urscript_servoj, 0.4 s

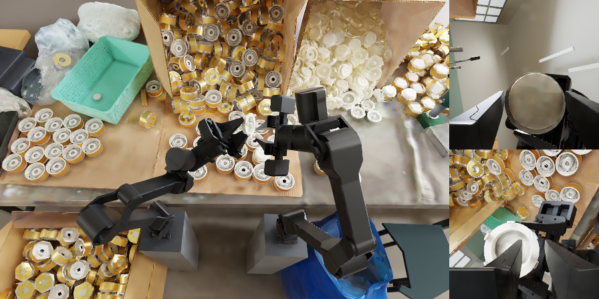R joints 20 57 89 -79 -21 111, 174 -80 357, 47 56 -68, -84 4 -55, 21. L joints -40 65 20 77 21 -104, 202 -42 351, 38 -78 49, -18 46 87, 56. Camera -196 4 940, 48 1 -88, 4 -100 1
servoj([0.3526, 0.9962, 1.5500, -1.3747, -0.3678, 1.9304]) # right
rq_move(192) # right
servoj([-0.7032, 1.1269, 0.3418, 1.3424, 0.3646, -1.8237]) # left
rq_move(89) # left

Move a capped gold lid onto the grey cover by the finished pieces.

servoj([0.0733, 1.0355, 1.5173, -1.3466, -0.3334, 1.8030]) # right
rq_move(190) # right
servoj([-0.6800, 1.1107, 0.3323, 1.3319, 0.3877, -1.8289]) # left
rq_move(97) # left
